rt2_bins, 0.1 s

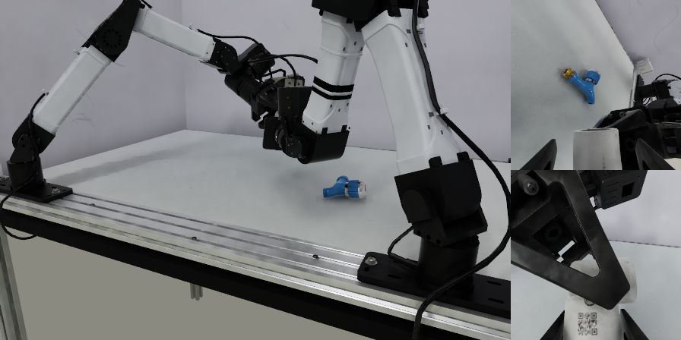R 330 -43 123, 86 50 -8, 50 -86 -9, 41. L 353 -42 143, -20 -85 -48, -59 -29 75, 68. Camera -486 -391 294, 85 44 -29, 46 -89 0

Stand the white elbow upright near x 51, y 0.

0 128 128 128 128 128 128 255 128 128 128 128 128 128 72
